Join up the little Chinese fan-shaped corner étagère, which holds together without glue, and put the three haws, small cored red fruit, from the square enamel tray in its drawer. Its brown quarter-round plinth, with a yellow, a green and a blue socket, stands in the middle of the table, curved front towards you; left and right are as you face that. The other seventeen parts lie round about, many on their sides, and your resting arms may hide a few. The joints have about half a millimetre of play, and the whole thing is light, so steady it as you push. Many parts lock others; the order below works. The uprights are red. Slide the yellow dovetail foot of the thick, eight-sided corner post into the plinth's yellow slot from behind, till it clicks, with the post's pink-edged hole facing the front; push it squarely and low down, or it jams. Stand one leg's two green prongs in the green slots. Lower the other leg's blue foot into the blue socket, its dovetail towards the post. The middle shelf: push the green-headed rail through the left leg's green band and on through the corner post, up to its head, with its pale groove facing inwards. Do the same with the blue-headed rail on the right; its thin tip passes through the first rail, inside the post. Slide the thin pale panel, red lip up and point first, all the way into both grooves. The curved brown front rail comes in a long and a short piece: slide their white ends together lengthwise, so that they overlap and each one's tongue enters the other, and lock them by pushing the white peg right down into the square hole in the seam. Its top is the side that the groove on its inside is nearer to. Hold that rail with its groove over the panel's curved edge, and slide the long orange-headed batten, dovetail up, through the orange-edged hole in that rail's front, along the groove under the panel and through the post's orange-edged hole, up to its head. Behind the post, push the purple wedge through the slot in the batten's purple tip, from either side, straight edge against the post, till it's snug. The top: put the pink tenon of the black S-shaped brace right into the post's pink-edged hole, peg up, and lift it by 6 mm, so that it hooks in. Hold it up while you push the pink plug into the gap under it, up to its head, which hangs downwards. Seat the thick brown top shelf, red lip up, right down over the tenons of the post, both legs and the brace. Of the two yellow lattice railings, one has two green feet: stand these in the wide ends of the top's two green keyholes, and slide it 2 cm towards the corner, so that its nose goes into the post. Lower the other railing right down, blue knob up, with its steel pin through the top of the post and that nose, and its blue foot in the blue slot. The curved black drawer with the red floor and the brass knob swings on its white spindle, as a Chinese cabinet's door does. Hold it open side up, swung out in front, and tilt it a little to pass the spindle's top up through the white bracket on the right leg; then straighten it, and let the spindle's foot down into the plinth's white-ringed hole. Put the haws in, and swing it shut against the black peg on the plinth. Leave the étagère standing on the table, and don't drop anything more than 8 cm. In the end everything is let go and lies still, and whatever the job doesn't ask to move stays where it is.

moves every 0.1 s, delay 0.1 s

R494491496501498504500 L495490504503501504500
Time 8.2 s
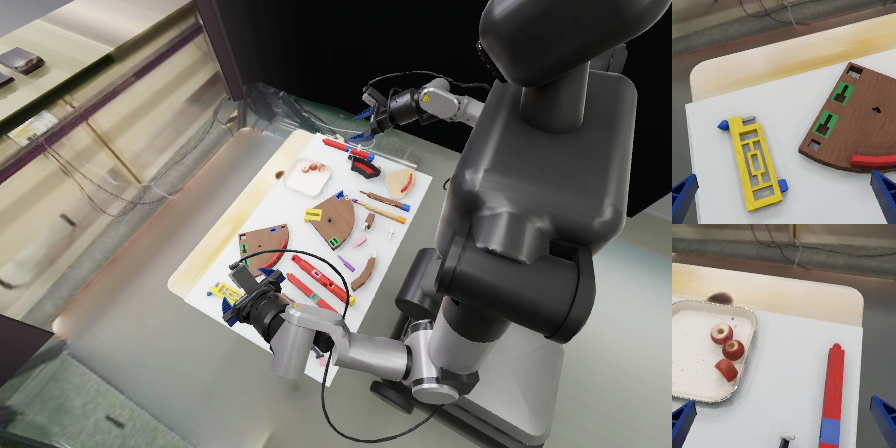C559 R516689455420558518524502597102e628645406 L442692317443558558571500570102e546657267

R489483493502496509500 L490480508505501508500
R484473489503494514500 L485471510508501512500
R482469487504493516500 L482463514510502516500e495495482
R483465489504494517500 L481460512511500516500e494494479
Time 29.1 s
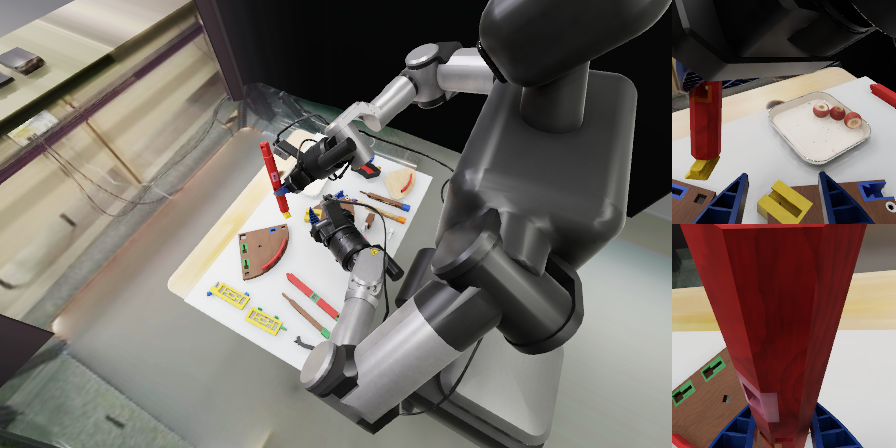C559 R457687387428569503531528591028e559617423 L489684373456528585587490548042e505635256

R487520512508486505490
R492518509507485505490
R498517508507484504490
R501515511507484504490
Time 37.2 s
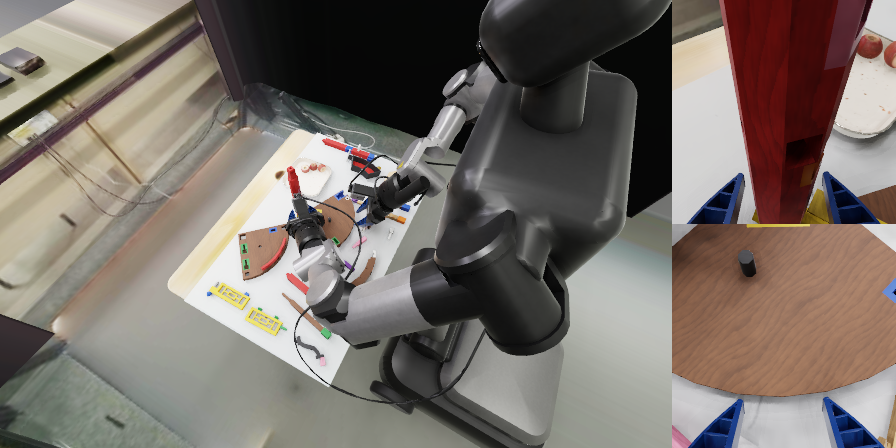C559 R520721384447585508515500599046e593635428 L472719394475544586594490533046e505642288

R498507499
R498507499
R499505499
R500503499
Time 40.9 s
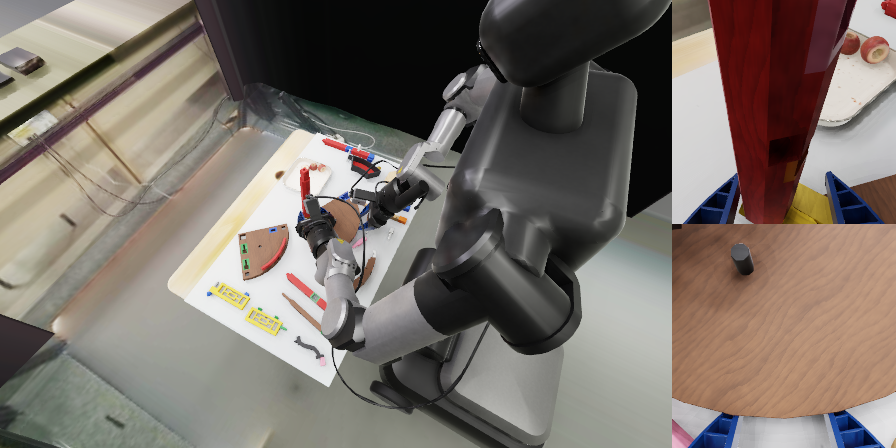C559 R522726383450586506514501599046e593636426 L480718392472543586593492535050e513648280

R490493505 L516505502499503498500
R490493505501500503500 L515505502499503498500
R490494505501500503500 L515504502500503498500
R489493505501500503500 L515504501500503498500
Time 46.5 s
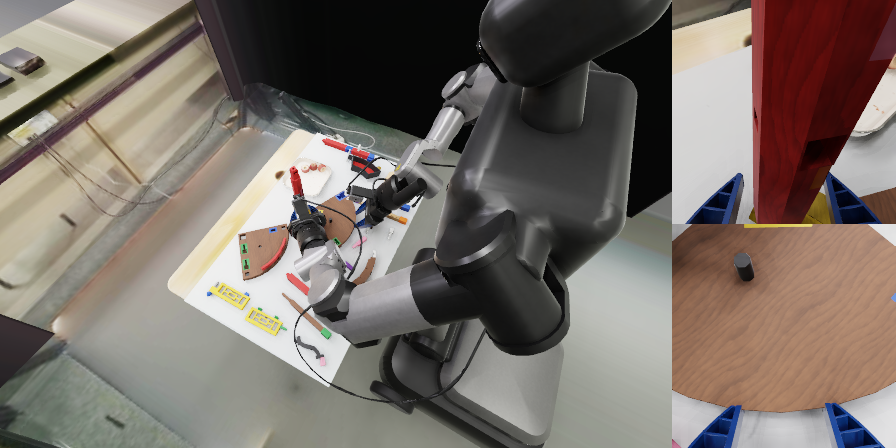C559 R519723384448585507515501599046e592636427 L474721394476544586593484534047e506643289

L504500499
L507500497
L508502496
L505503496
L506502497
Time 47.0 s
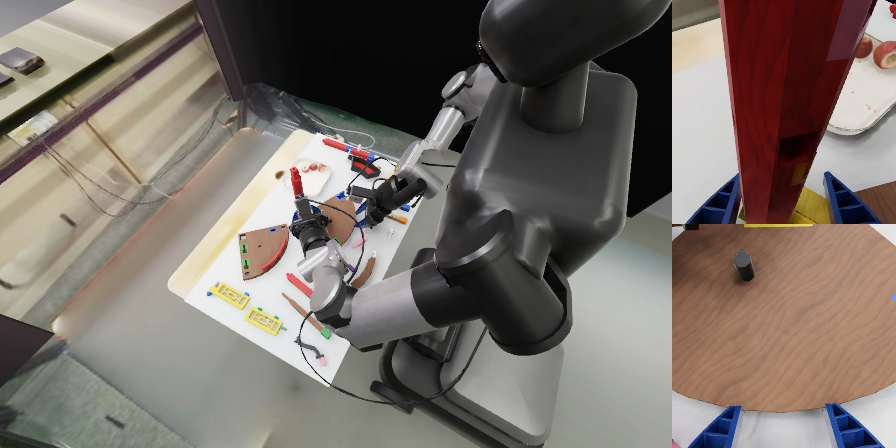C559 R519723384448585507514500599046e592636427 L476720394475544586593485534048e507644287

L507503497
R498499501 L508502497
R497499501 L509502497
R496499501 L510501498
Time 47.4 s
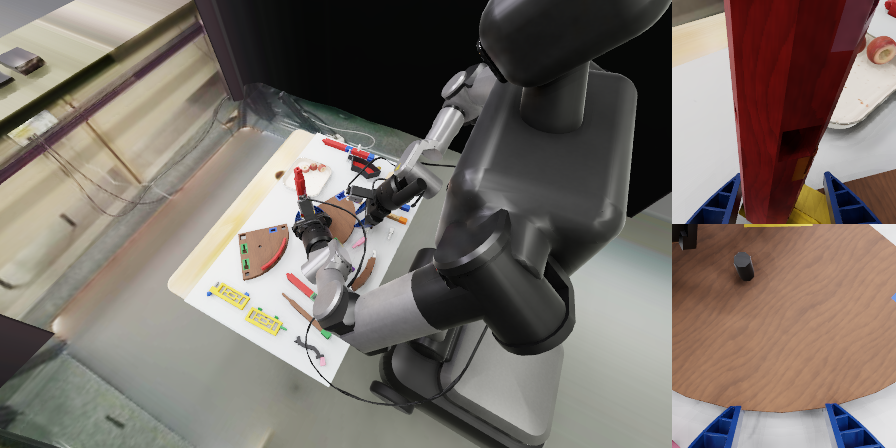C559 R519723384448585507514500599046e592636427 L478720393475544586593486534048e509645285

R496499501 L510502498
R497499500 L507501499
R498499500 L507501499
R498500500 L508500499
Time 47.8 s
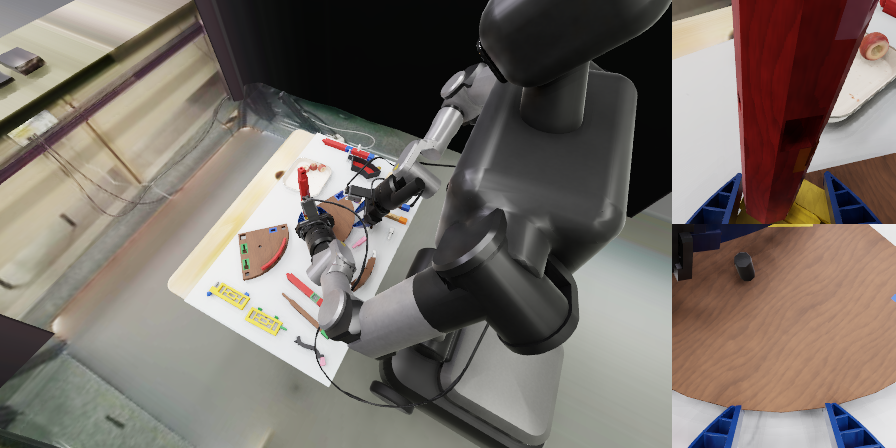C559 R518723384448585507514500599046e591635427 L480720392475544586593485534048e511647283

R498500500 L510500499
R497499500 L510500500
R497499500 L508501500
R498499500 L506501500
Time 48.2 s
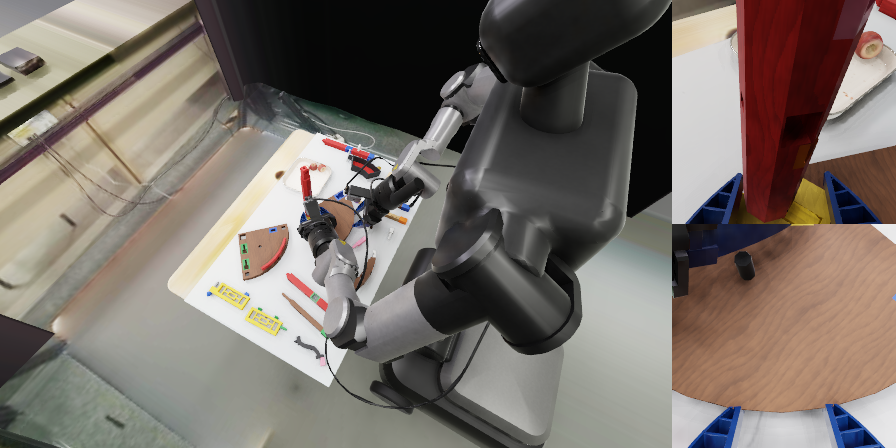C559 R518723384448585507515500599046e591635427 L482720392475544586593486535048e514649281

R498499500 L506502500
R498498500 L506502500
R498498500 L505502500
R498499500 L505502500
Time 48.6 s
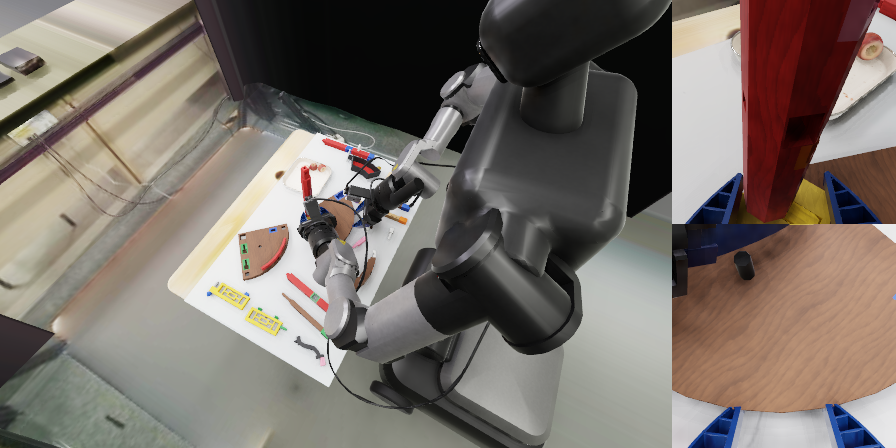C559 R518724384448585507515500599046e591635427 L482720392474544586593485535048e514649281

R498499500 L506502500
R498498500 L506502500
R498498500 L505502500
R498499500 L505502500
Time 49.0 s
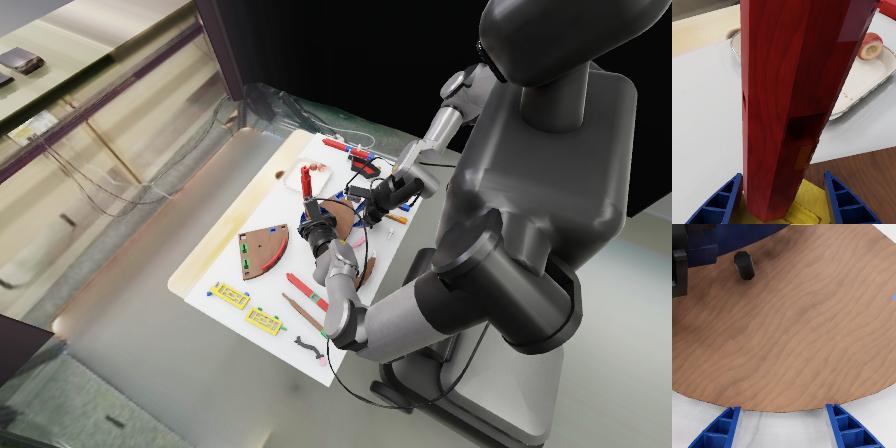C559 R518724384448585507515500599046e591635427 L482720392474544586593485535048e514649281

R498499500 L505502500
R498498500 L505502500
R498498500 L505502500
R503488500 L502501501500502501500
R508477499 L499500502499503502500
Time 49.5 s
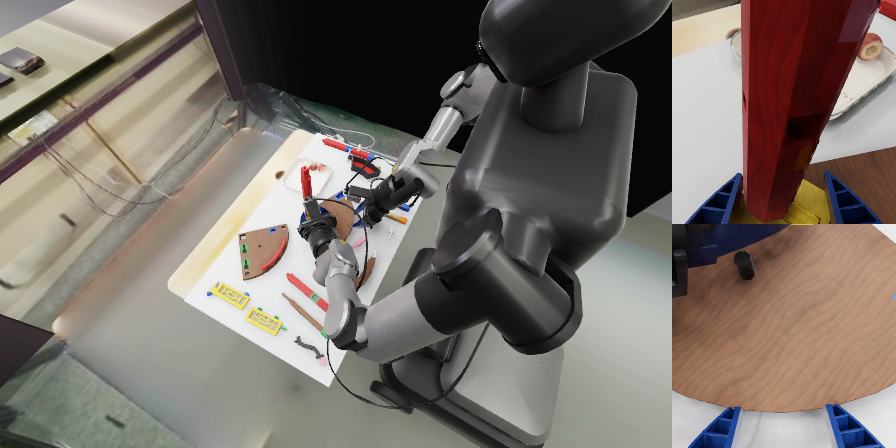C559 R518723384448585507515500599046e591635427 L482720392475544586593485535048e514649281

R505470503500500501505 L494499501498503505500
R503471508500501500505 L490497500499502505500
R500473519500502499500 L493494492499500503500
R499476527499503498500 L497492485
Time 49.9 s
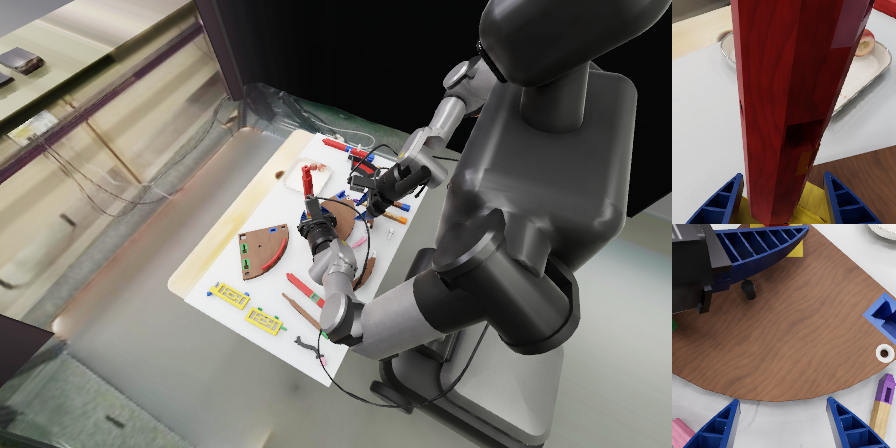C559 R519712386448585507515501599051e592630432 L482719393477544587595490530047e512647281

R499479531500503499500 L500493482
R498483532500503499500 L500493482
R500488534500504498500 L501491483e491491481
R499488536500504498500 L501491483
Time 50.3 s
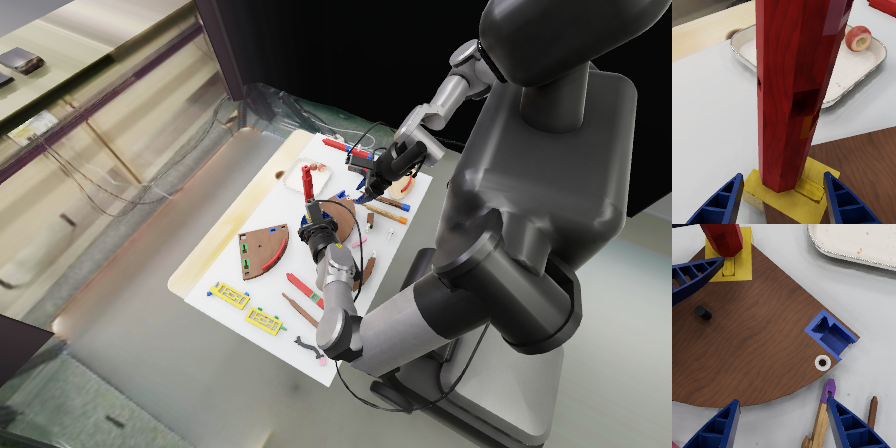C559 R519705398450586509520501598051e594621438 L483716386476544586595490531047e510646274

R500492536500504498500 L499496489
R499494539500504498500 L498500495
R500495538500504497500 L497500498
R499496539501504498500 L497500498
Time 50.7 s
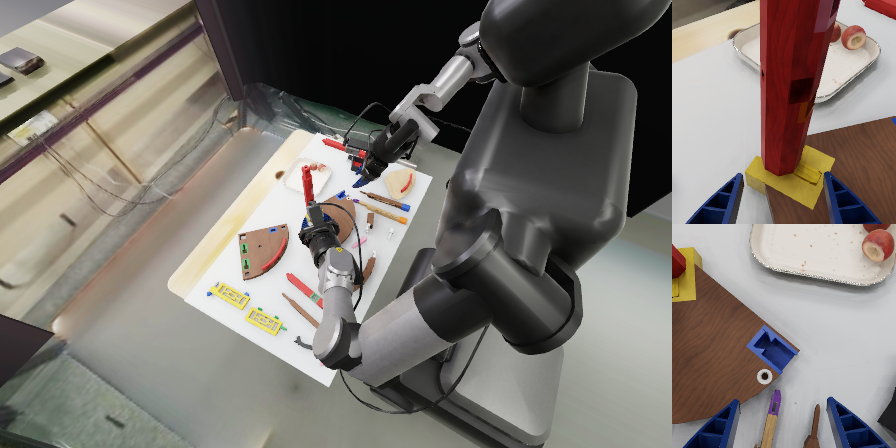C559 R519702411454588510524502597051e597612443 L484715383476544586595490531047e509644270

R499497539500504498500 L496499499
R500499538500505497500 L496499499
R499499540500505498500 L496499499
R499501539500504498500 L495499499
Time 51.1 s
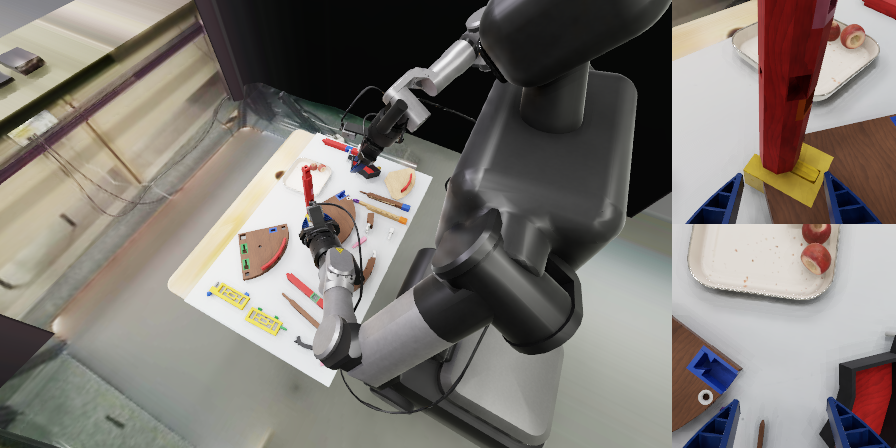C559 R518701426457590511529502596051e599606446 L484715383477545586595490531047e509644270

R500502540501505498500 L495499499
R499504537500505498500 L495499499
R500506538499504497500 L496499499
R501506539500504497500 L496499499
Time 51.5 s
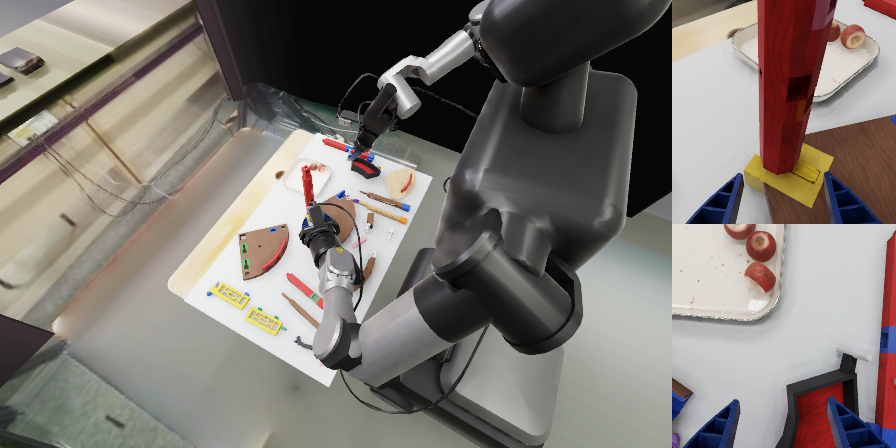C559 R517702440460591512534502594051e598603446 L484715383476544586595490531047e509644270

R500507538500505497500 L496499499
R500510536500505497500 L497499499
R499511535500504498500e494510497 L497499499
R499515531500504498500e492513496 L497499499
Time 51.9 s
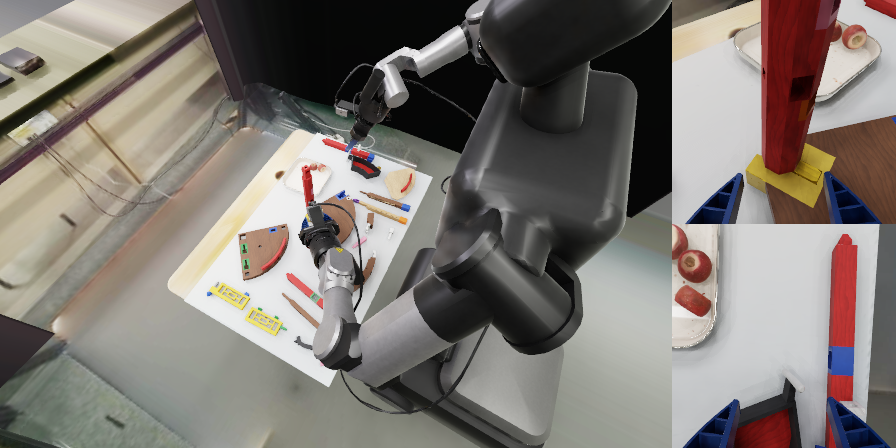C559 R516705455464592514539501592051e596603446 L484715383476544586594490531047e509644270

R499518526499504498500 L497499499
R499517520499503498500 L497499499
R499513518500503499500 L497499500
R500508511 L497499500
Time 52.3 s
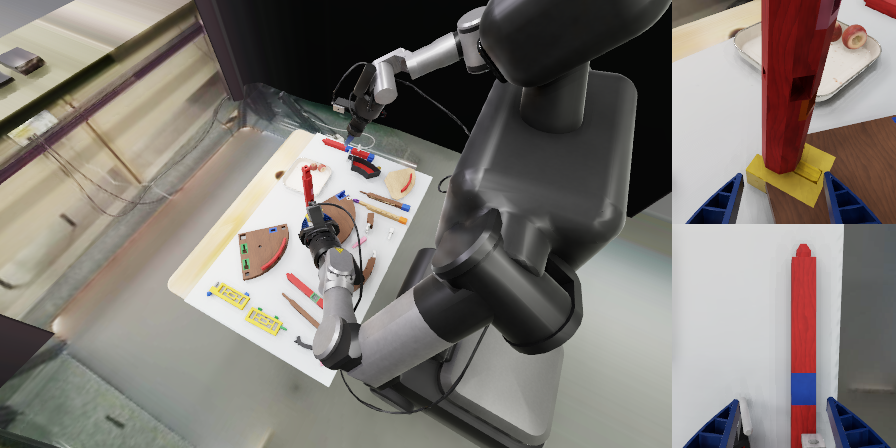C559 R514710465466593515543501590051e592608444 L484715383476544586594490531047e509644270

R500509507 L497499500
R500510505 L498500499
R500510503 L498500499
R501509503 L498500499
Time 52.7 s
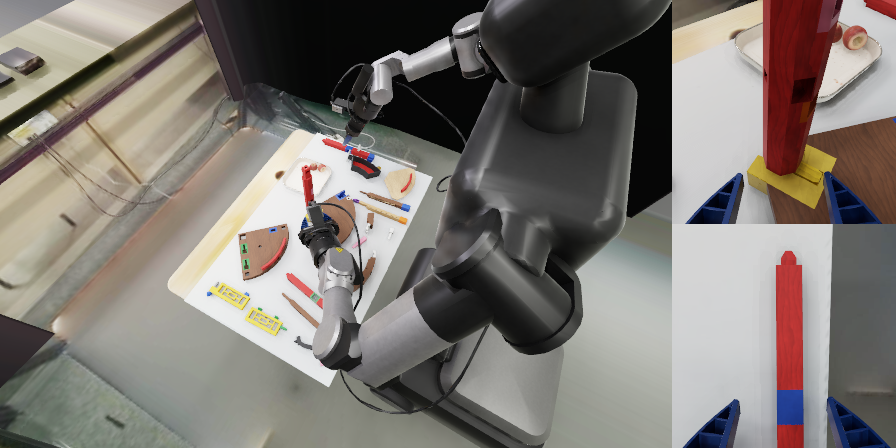C559 R513713468466593516543500590051e589610443 L484715383476544586594490531047e509644270

R501508502499501499500
R502508502
R501507502
R500506502
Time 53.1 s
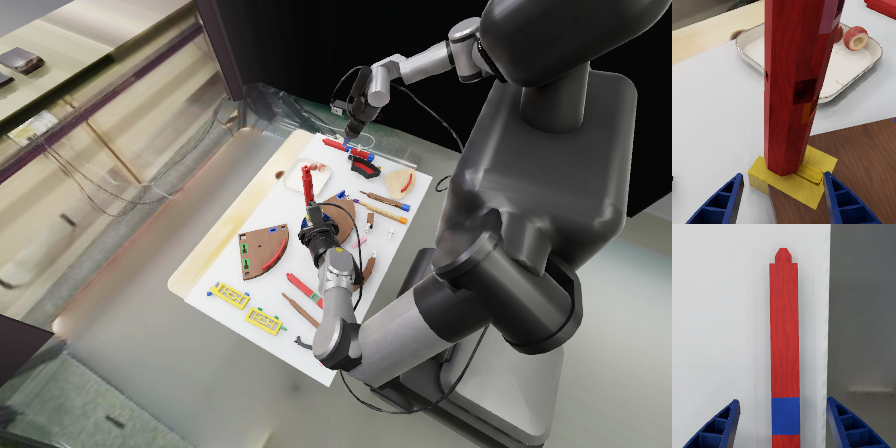C559 R513716469467593515544501590051e588612442 L484715383476544586594490531047e509644270

R501504501
R501502500
R501501500
R502501500
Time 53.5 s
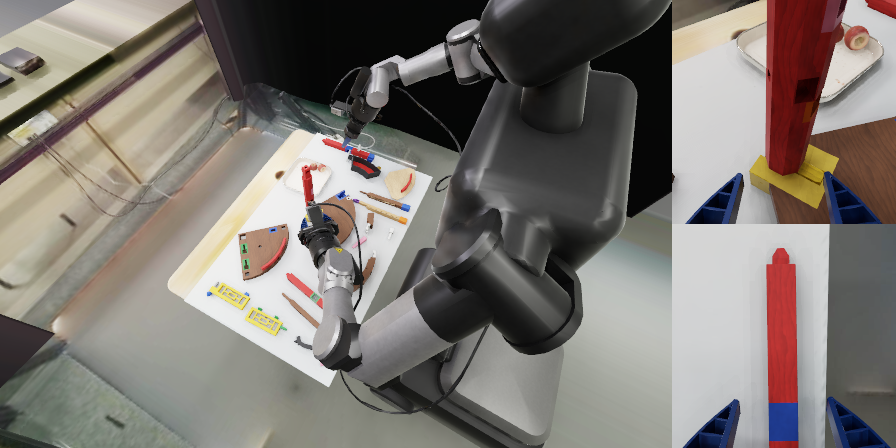C559 R513717469467593515544501590051e587613441 L484715383476544586594490532047e509644270

R502501500
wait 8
R498508501500500499493
R496513502500500499493
R494514500
R495511501
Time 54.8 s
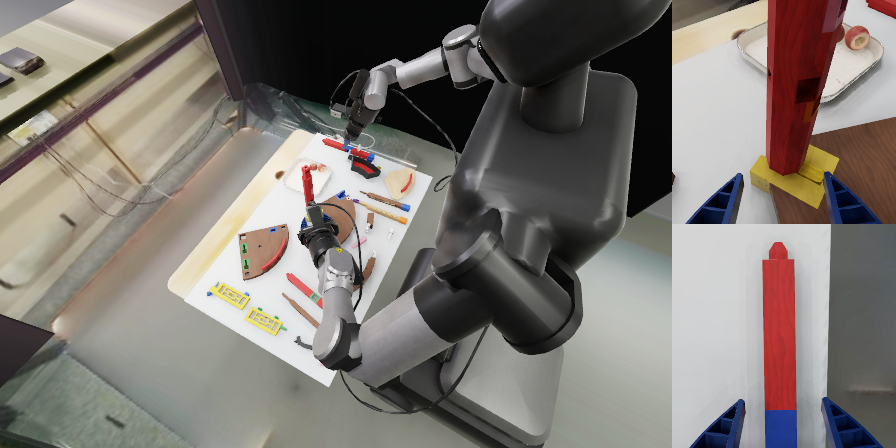C559 R513721470468594515544500590045e584615440 L483715383476544586594490532047e509644270

R497506500
R497504500
R496505500
R495506500
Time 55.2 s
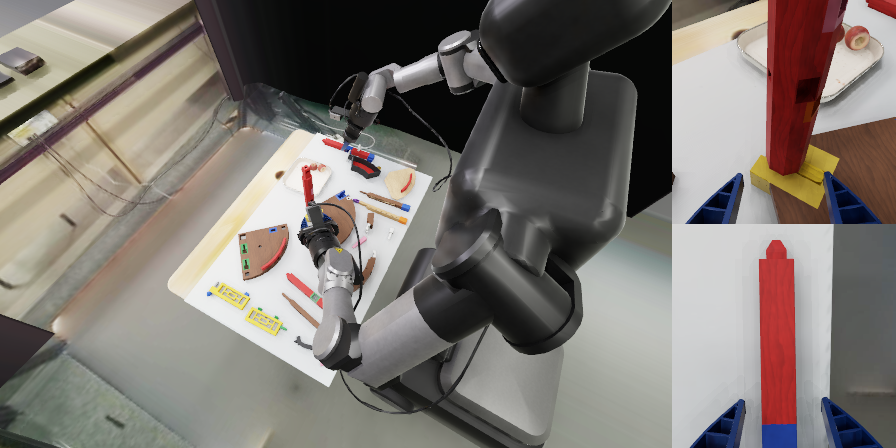C559 R512724470468594515544500590045e582618437 L483715383476544586594490532047e509644270

R495506500
R495506501
R496504500
R497501500500501501460
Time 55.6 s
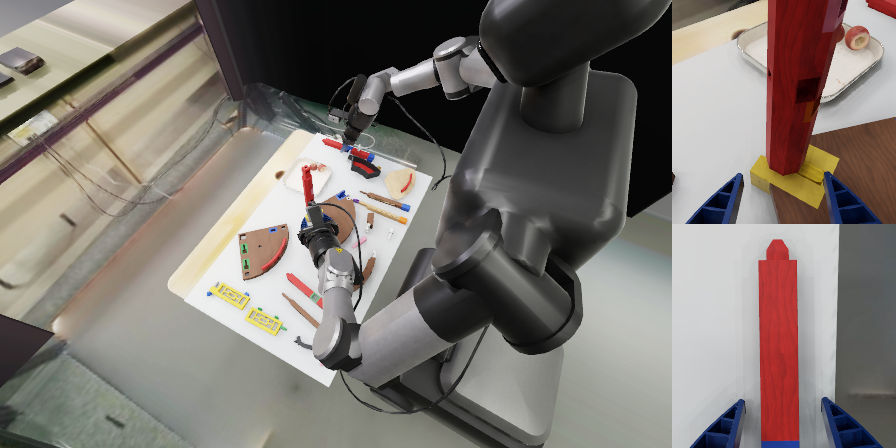C559 R511726471469594515544500590045e580620435 L483715383476544586594490532047e509644270

R498500499500501501460
R499500499500500500471
R500500500500500500481
R500500500500500500481
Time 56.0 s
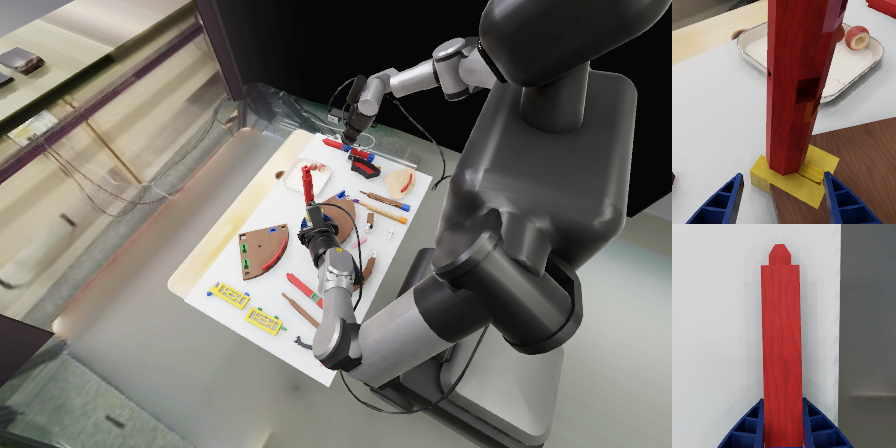C559 R510727471468593515545501590020e580620435 L483715383476544586594490532047e509644269

R500500500500500500481
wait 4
R500489500 L495497490501498497493
R500478500 L490494479502495494493
R499476507502499501490 L490485475503492493500
R498479513503498502490 L495475478503491491500
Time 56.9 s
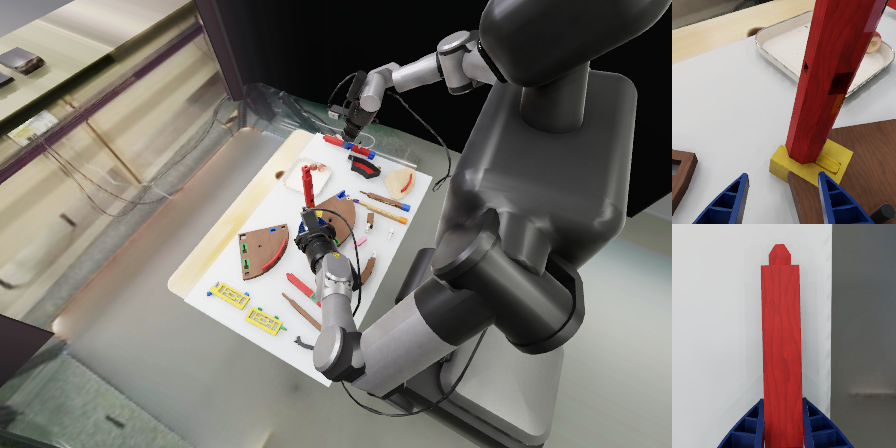C559 R511721471468593516545500589020e582617438 L480713377473544586592485537041e509642265

R499485513503498502490 L499475482503494492500
R495484510506498505490 L502471489503495494500
R492482507509496508490 L504468492502493493500
R495484503509495507490 L507468496502495494500
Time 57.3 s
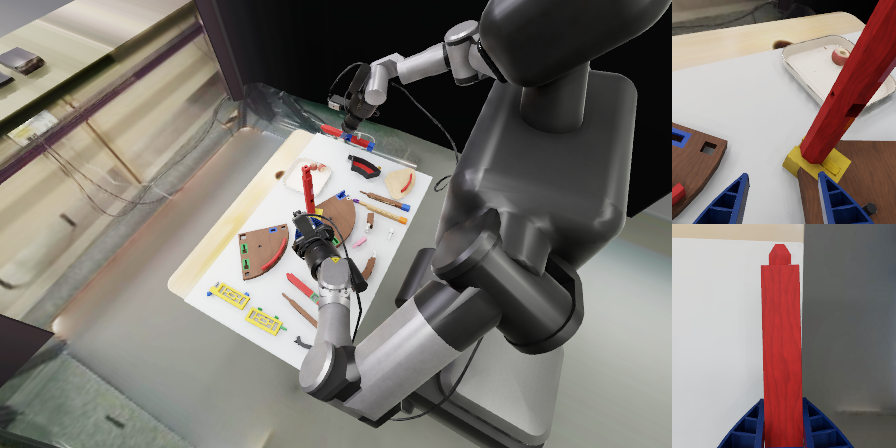C559 R509714476462590522543496590020e586613441 L479702370468544584584473546041e504634257

R497487500508496507490 L507467500502496495500
R494487497509496508490 L509465501502495494500
R495488496508496507490 L509466503503496495500
R494487492508496507490 L510467505502496495500
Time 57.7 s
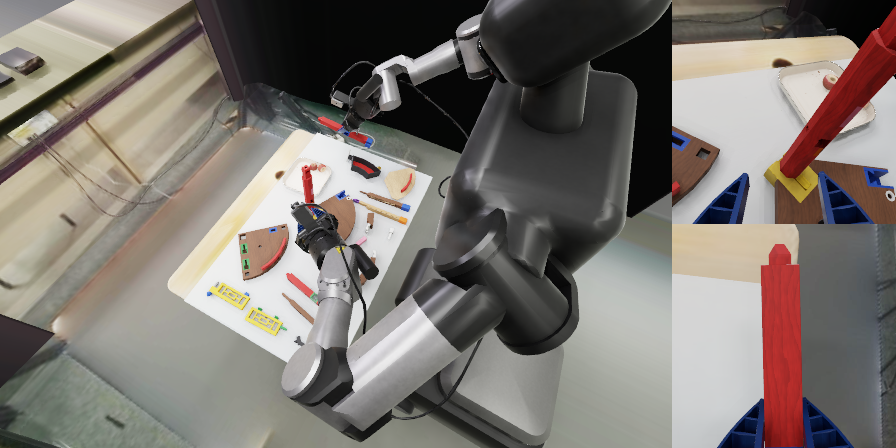C559 R507708478451581532538488592020e594611443 L482688369465544583578465552041e499626254

R493486493509496508490 L511466507502495494500
R495488491508496507490 L511466509503496495500
R496488491508497507490 L511468510502496495500
R495486489509497508490 L511467512502495495500
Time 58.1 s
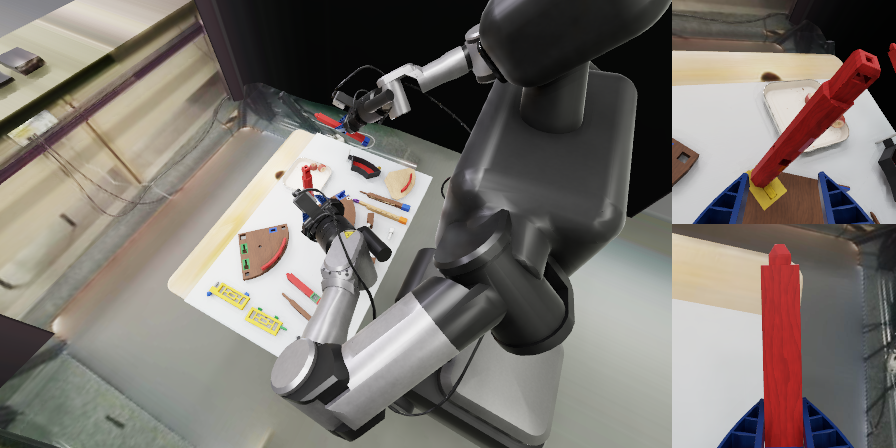C559 R504702475441570539535479591020e600614443 L485676371462545581570457557041e496622255

R495488487507497507490 L512467514503496496500
R496488485507496507490 L514469517503496495500
R495485485509496508490 L514469520503496494500
R496488484507497507490 L514470521503497495500
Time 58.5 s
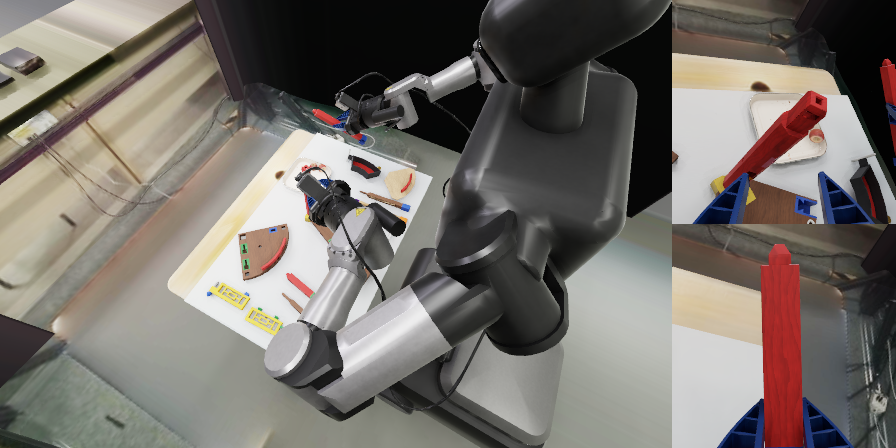C559 R502696472431558544532470590020e607619440 L489664376459546578562451561041e493622262

R497488483507497507490 L513473523503496495500e498512531
R497484483509497508490 L515474526503495494500e501515539
R497487481508497507490 L515476526503495494500
R498487480507497508490 L513481530503495494500
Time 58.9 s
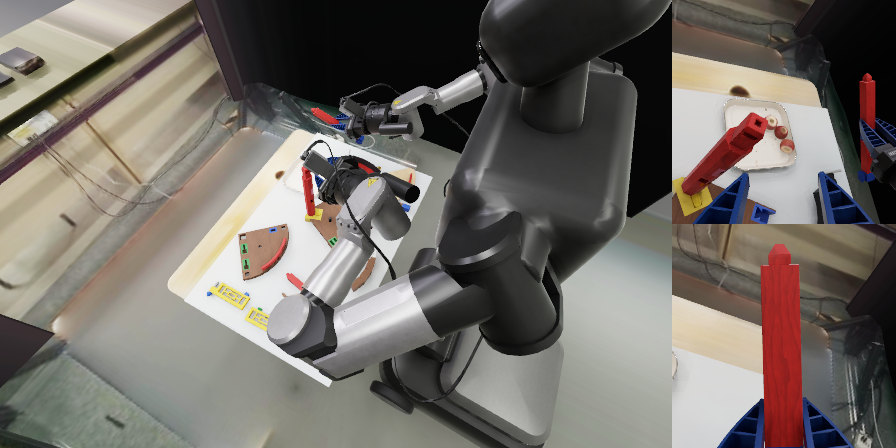C559 R500690465423544547531462587020e612624436 L494655385457548577553444564041e492626275

R498484479508497508490 L512486534503495494500
R499487479508497507490 L512488532503496495500
R498484475509496508490e512518482 L510494528502496495500
R500481471510496509490 L508499527502496495500
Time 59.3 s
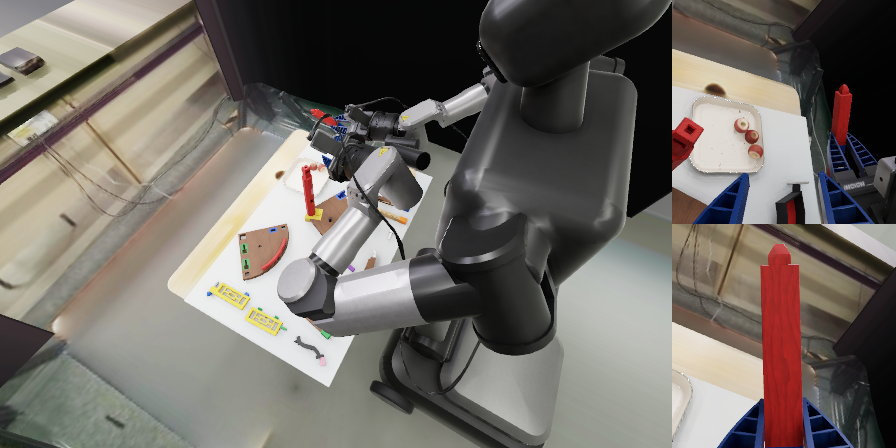C559 R499683457417529547531453583020e616630431 L498650397455548575543438566041e494629291

R501487478506498507490 L506500520501498497500
R501488477506498507490 L503498509
R500483472509496508490 L501498503
R501488471507496507490 L502499501
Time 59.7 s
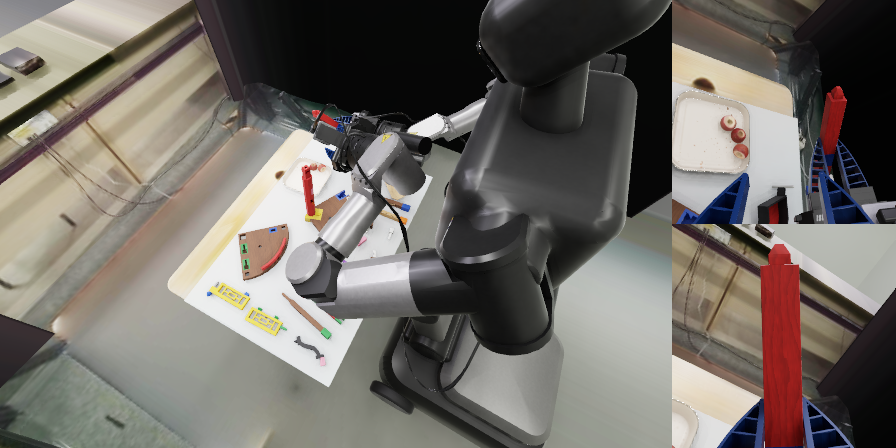C559 R499676447412513546533446578020e620636425 L499650402454549574538436567041e496630298

R502488472507497507490 L502499501
R502487469508497507490 L502499501
R503489468507497507490 L502499501
R503490469506497506490 L502499501
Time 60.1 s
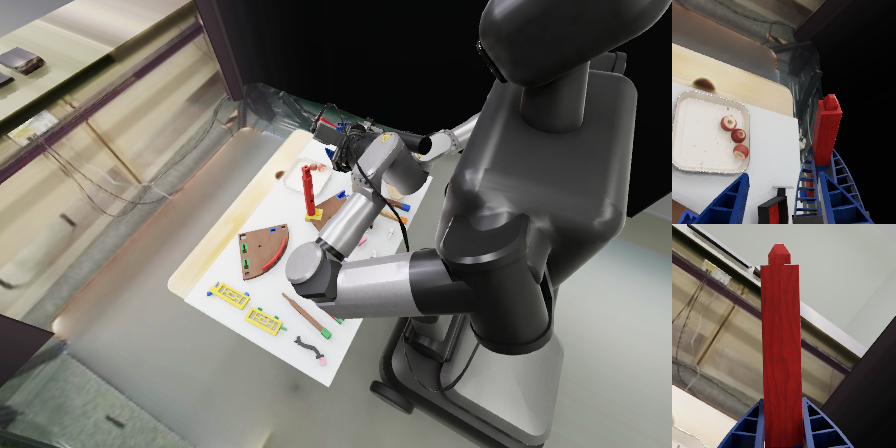C559 R500669435409498541535440572020e621639420 L499650402454549574538436567041e496630299

R502492471506498505490 L502499501
R501493475505498504490 L502499501
R501494480504498503490 L502499501
R501496487502499502490e502505491
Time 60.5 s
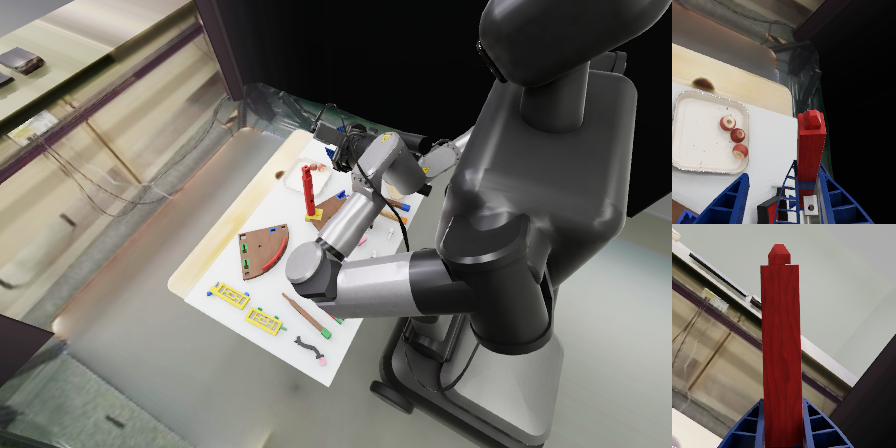C559 R500665424408488538536437569020e621642416 L499650403454549574538436567041e496630299

R500498489501500502490e501506490
R500498490
R500498491501500501490
R500498491
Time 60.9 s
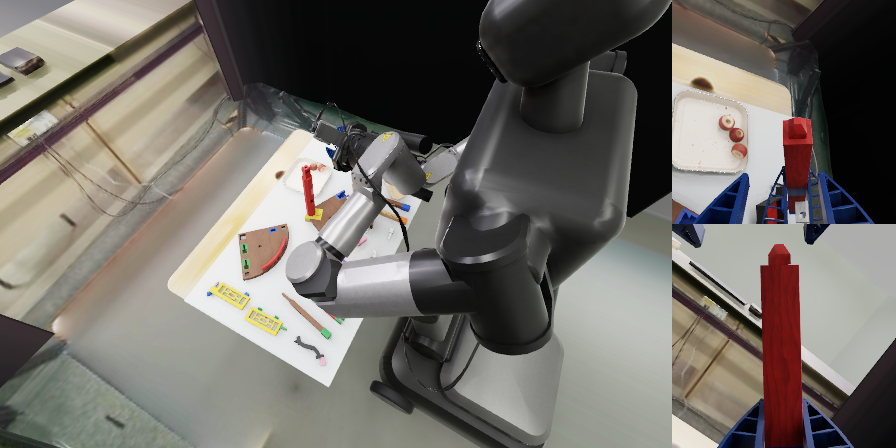C559 R500665420408485537537436567020e621644413 L500650403454549574538436566041e496630299

R500498492501499501490
R500498493
R499498494
R499498493501500501490
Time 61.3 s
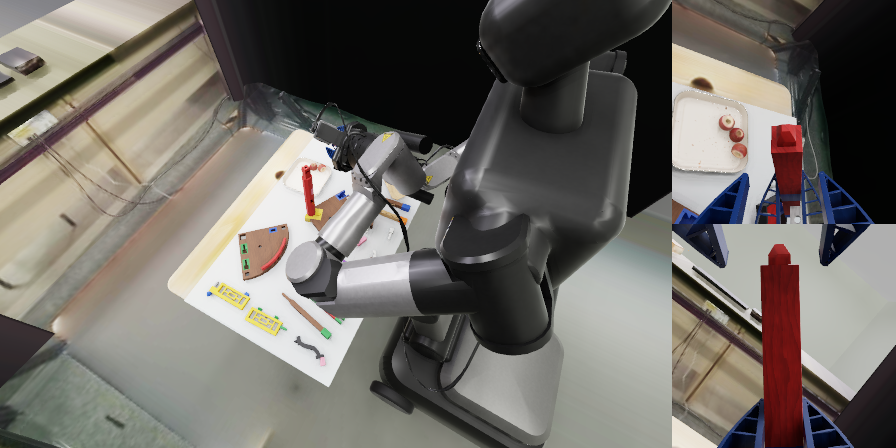C559 R501664417408485536537435567020e621644413 L500650403454549574539436566041e496630299

R500498494
R500499498
hold
hold
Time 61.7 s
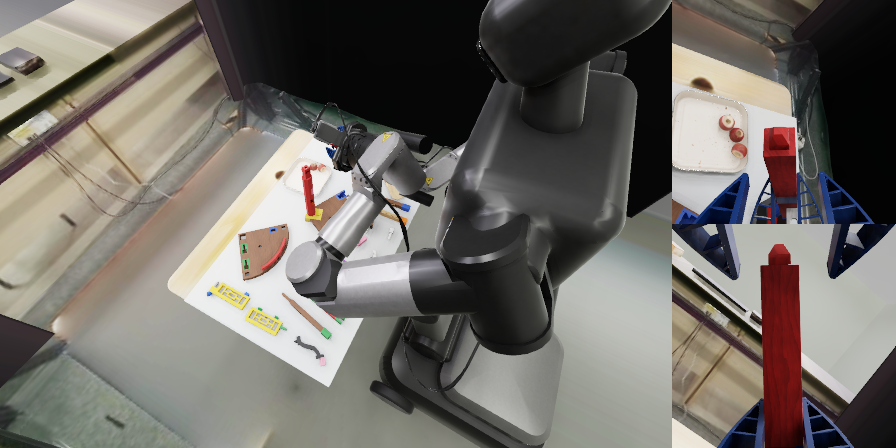C559 R500664416408484535537435567020e621645412 L500650403454549574539436566041e496630299

hold
L496504505
L494507509501499499500
L493508509
L495505506
L495505505
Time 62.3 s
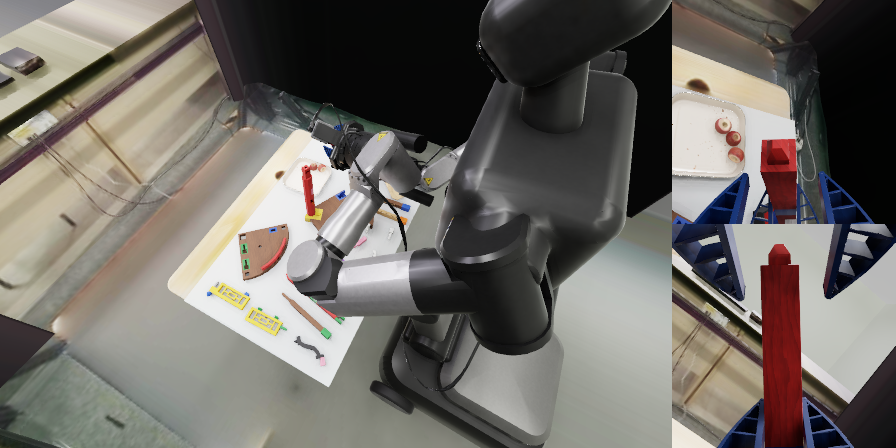C559 R500664416408484535537435566020e621645412 L498652406454549574538435566041e497631300

L496504505
L496504505
L497503505
L497503505
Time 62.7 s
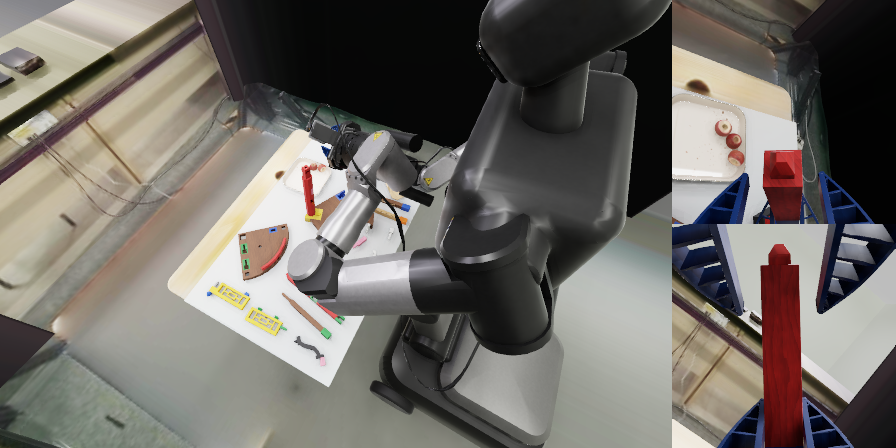C559 R500664416408484535537435566020e621645412 L496653408454549574537435566041e497631300

L496503505
L497501503
L499500501500500500460
L500499500500500500460
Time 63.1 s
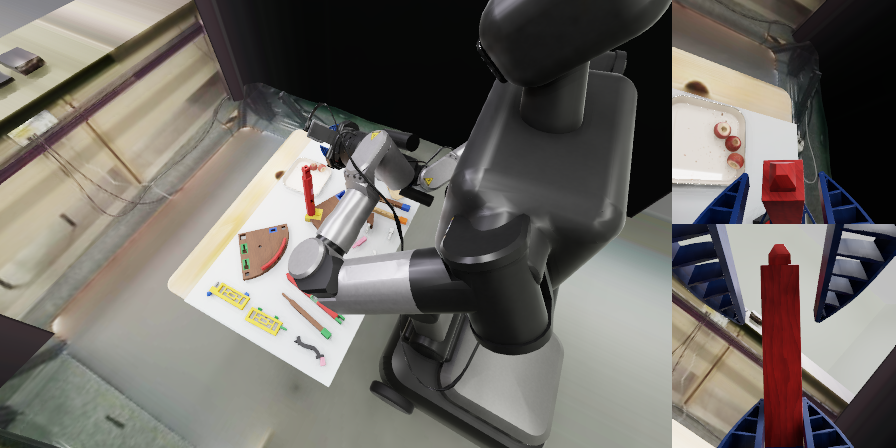C559 R500664416408484535537435566020e621645412 L495654409454549574537435566034e497631301

L499500500500500500475
L499500500500500500481
L499500500500500500481
L499500500500500500481
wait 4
R500500500500500500515
R500500500500500500515
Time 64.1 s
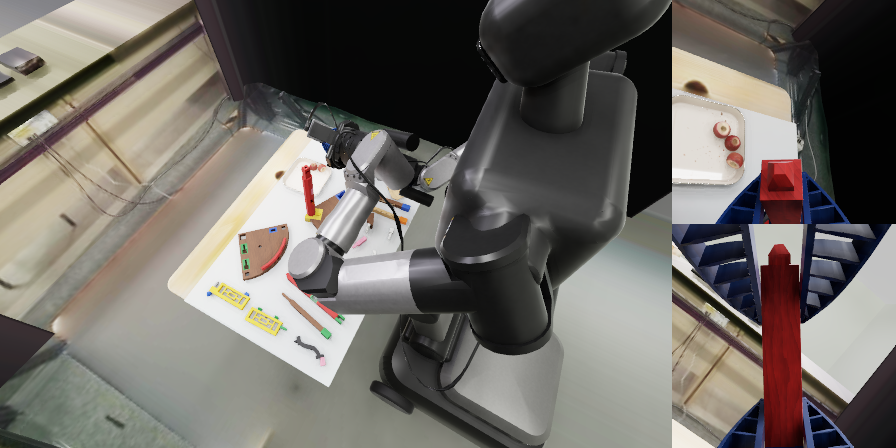C559 R500664416408483535537435566020e621645412 L496654409454549574538435566020e497631301

R500500500500500500512
R500501500
hold
hold
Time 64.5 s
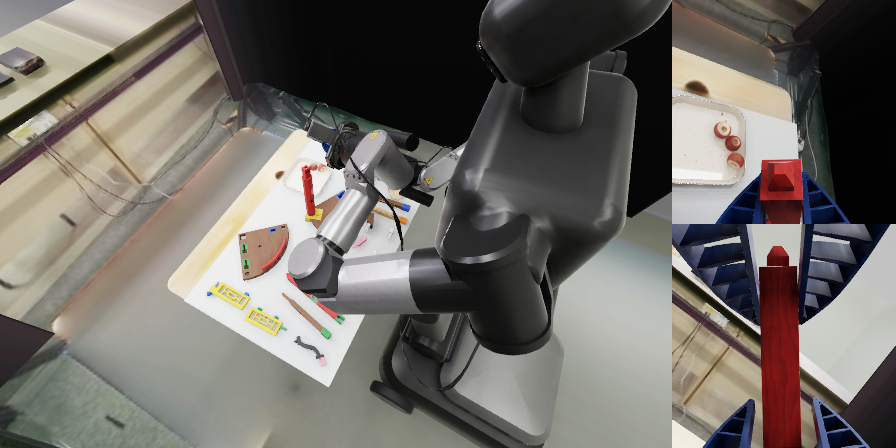C559 R500664416408483535537435566033e621645412 L495654409454549574537435566020e497631301

hold
R507502497
R513503495
R515505494
R513504496
R510503496
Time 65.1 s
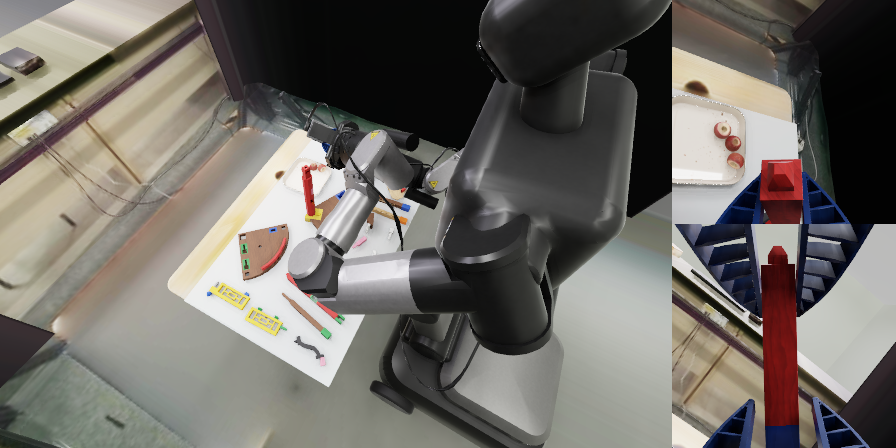C559 R505664414408483536538435566033e623645411 L495654409454549574537435566020e497631301

R508503497
R507502497
R507502498
R507502498
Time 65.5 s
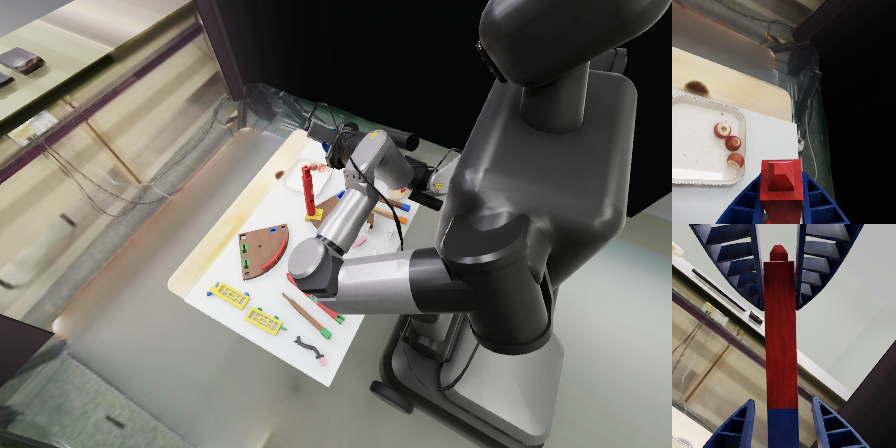C559 R507665413408483536538435566033e625644411 L495654409454549574537435566020e497631301

R507502498
R505502498
R502501499
hold
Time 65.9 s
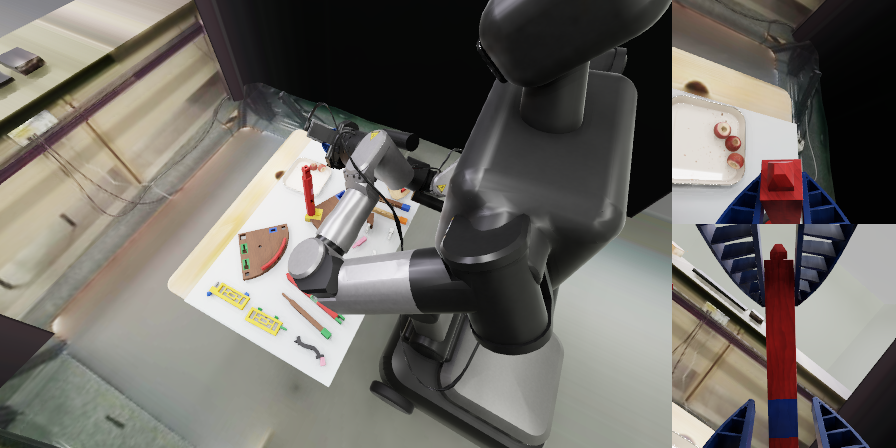C559 R509666412408483536538435566033e626644411 L495654409454549574537435566020e498631301

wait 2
Le509512498
Le519524496
L502502500e525528496
L502503499e527527497
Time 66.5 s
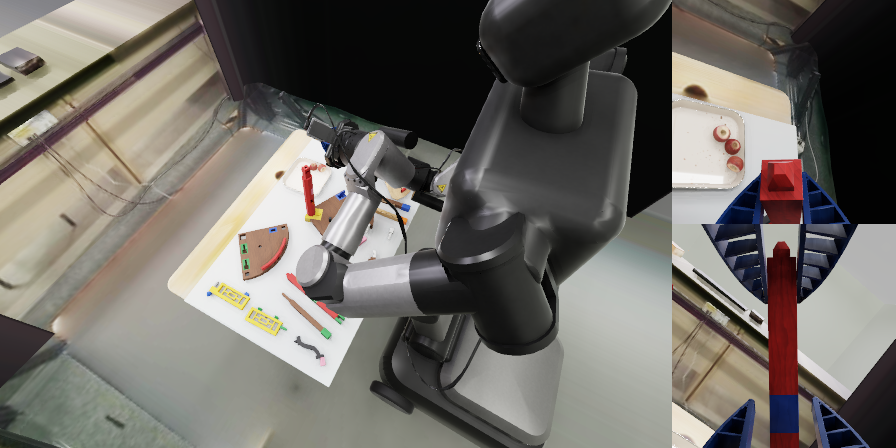C559 R509665412408483536538435566033e626644411 L495653409454549574539436566020e502636300

L501503499e528525498
L501503499e520517499
hold
hold
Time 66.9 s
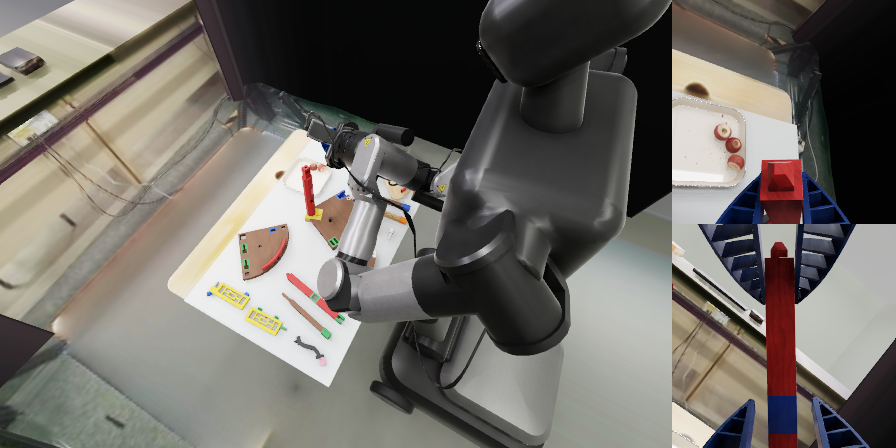C559 R510666412408483536537435566033e627644411 L495654409454549574538435566020e511644300

hold
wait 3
R513501494501499499507
R526501489501498498507
R527506487505495493500
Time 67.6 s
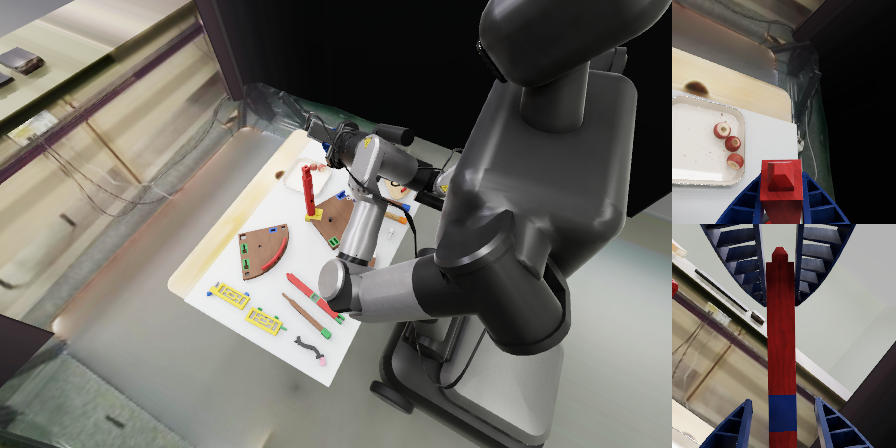C559 R513666411408484534536434566038e629642412 L495654409454549574537435566020e511644300

R522510487510492489500 Le490493499
R512513491511490488500 L490500506498502503490e483486502
R504515494511490487500 L480500512495505508490
R498515498511491487500e505485514 L475503515493506511490
